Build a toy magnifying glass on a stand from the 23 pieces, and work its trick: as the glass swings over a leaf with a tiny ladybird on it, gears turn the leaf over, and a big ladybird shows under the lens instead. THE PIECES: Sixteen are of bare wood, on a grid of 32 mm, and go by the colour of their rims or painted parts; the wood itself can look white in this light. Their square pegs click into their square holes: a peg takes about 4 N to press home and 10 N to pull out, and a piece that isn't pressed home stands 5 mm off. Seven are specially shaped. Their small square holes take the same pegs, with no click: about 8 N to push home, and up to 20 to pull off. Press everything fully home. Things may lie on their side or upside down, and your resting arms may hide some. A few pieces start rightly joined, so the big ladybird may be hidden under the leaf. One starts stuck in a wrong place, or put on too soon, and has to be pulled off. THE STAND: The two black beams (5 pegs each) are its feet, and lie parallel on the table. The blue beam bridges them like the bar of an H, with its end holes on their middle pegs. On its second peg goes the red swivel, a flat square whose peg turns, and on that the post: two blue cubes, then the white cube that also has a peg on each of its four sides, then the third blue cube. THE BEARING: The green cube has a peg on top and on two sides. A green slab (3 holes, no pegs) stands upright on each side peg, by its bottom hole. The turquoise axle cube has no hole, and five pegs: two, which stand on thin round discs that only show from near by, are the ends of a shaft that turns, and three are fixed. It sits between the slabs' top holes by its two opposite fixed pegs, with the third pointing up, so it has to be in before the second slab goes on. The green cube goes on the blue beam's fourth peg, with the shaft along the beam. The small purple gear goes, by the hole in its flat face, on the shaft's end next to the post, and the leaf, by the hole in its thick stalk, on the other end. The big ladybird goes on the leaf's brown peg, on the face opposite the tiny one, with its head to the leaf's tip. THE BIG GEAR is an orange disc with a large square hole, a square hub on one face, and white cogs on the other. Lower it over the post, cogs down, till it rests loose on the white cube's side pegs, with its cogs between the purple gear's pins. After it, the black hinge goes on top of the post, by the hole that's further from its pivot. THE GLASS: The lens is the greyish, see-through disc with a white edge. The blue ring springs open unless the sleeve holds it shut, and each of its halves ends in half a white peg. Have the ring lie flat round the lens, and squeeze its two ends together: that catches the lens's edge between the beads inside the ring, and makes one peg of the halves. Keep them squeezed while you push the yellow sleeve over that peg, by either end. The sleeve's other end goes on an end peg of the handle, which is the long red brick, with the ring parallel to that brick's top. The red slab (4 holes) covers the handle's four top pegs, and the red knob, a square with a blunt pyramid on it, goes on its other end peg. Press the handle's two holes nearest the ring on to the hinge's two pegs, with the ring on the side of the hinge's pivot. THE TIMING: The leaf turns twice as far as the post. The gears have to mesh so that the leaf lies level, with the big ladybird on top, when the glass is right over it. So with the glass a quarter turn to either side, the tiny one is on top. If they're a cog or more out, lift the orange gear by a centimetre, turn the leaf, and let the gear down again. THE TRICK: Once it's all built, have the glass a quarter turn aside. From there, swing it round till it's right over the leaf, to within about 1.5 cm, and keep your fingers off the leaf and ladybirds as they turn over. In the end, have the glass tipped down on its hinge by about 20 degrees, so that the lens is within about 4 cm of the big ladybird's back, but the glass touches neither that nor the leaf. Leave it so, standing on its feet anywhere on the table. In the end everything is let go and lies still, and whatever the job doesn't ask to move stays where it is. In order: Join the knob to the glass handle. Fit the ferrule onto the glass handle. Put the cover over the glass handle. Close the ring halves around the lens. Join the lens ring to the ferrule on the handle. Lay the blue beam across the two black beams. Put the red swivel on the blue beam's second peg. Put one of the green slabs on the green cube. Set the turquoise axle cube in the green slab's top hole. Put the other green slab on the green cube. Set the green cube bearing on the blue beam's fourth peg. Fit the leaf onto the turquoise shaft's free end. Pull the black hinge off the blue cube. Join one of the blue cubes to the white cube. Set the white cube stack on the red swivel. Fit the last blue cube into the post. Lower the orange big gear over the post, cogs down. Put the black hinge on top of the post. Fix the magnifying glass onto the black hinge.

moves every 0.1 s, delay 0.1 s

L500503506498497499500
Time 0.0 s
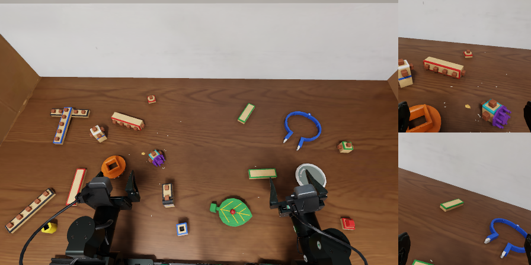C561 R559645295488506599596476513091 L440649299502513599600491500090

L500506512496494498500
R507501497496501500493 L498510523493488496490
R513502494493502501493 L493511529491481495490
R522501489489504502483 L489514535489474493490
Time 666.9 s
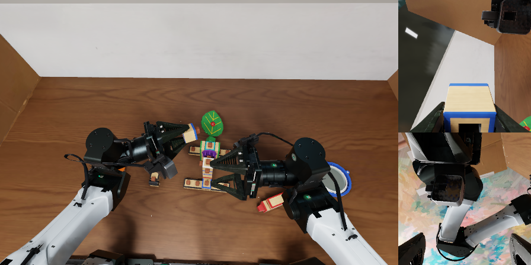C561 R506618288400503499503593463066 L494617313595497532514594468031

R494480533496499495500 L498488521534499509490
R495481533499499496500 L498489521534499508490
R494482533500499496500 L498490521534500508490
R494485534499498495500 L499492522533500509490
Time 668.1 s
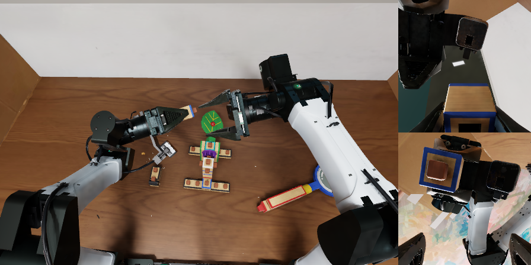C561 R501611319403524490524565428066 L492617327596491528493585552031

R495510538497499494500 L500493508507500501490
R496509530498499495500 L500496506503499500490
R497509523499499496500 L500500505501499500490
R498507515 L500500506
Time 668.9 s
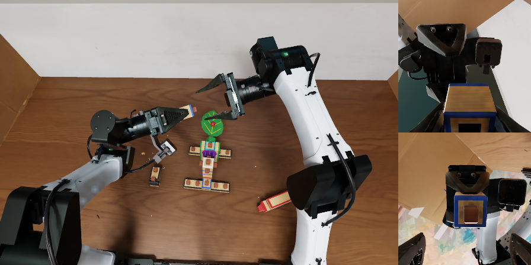C561 R500612330406530486530557424066 L492617327596490527492581558031

R499506506 L500499506
R499506506 L500499505
R499506506 L500499505
R499506506 L500499505
R499506505 L500499505
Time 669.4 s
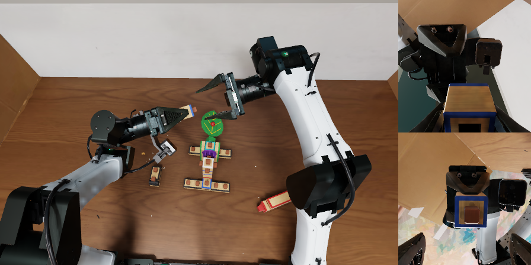C561 R500612330406531486530558424066 L492617327596490527492581558031

R499504503 L500499505
R500501502 L500499505
L500498505
L500497504
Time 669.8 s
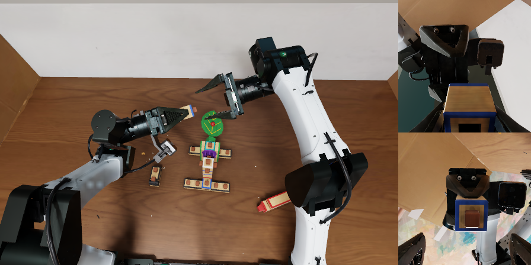C561 R500614331406531486530557424066 L492618328596491527492581557031

L500497502
L500497502
L500497502
L500497502
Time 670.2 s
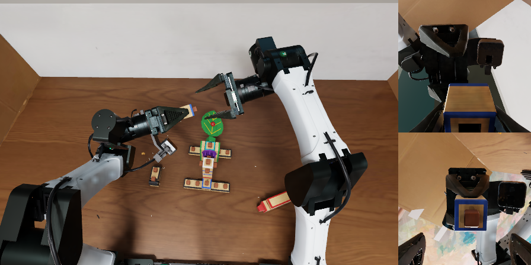C561 R500614331406531486530557424066 L492618328596491527492581558031

L500497502
L500497502
L499497502
L500498501
hold
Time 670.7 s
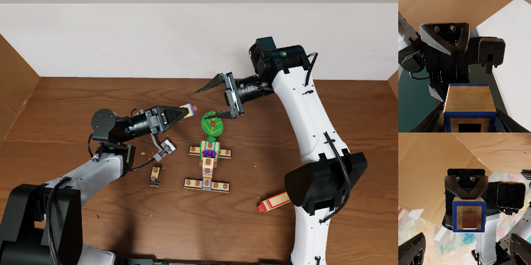C561 R500614331406531486530557424066 L492617328596490527492581558031

hold
R492502495500500500494
R485503491501500500494
R481504485498500499495
R480496479497500499500
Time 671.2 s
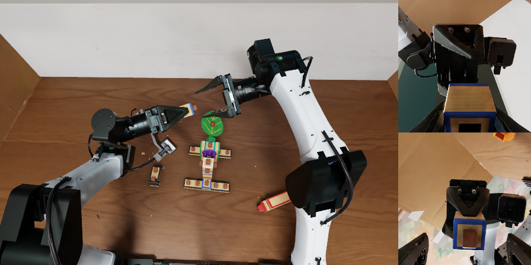C561 R499618334406531488529560425061 L492617328596490528492581558031

R484489480
R488490482497501500500
R490493486497501499500
R489494485496500499500
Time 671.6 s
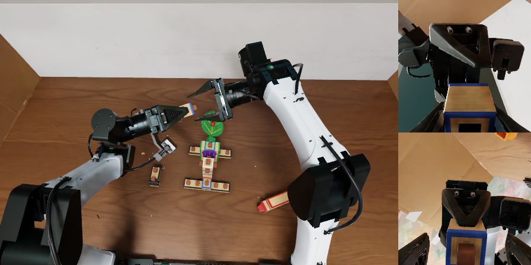C561 R494619332406531488529561426060 L492617329596490528492581558031

R491493486
R492493488
R492494490
R491495492499501500500
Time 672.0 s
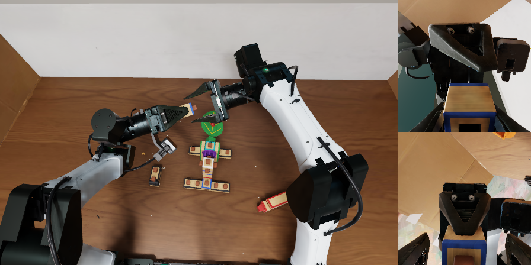C561 R492620332406531488529559424060 L492617329596490528492581558031

R492496491
R495494488497500499500
R497490487
R497489488
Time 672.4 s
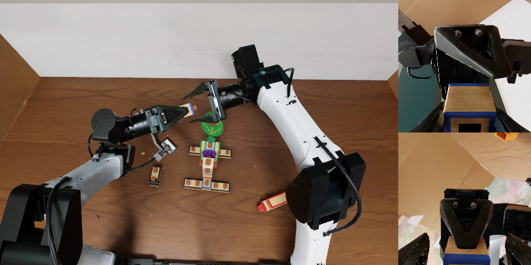C561 R490621333406531489528558424060 L492617329596490528492581557031

R497489489
R497489489
R497489489
R497489489
R497489489
R497489489
R497489489
R497489490
R499492492
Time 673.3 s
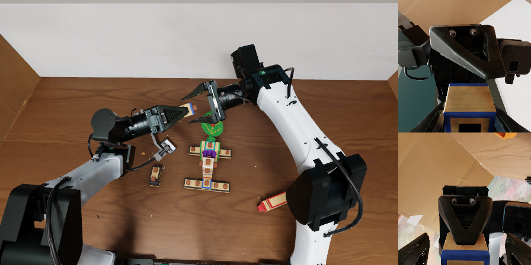C561 R490620331406531488529558424060 L492617329596490528492581557031

R500498496
R500503498
R500504499
R500503499
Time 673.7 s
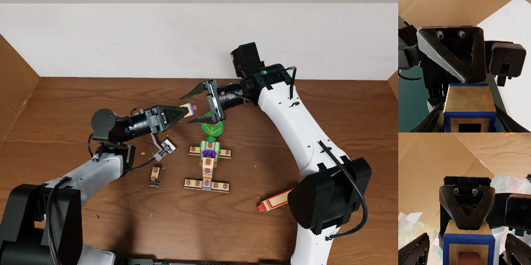C561 R489618330406531488529559424060 L492617329596490528492581557031

R500502499
R500503499
R500503499
R500503499
R500502499
R500503499
R500502499
R500502499
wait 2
R500501499500500500460
R500500499500500500460
R500500500500500500462
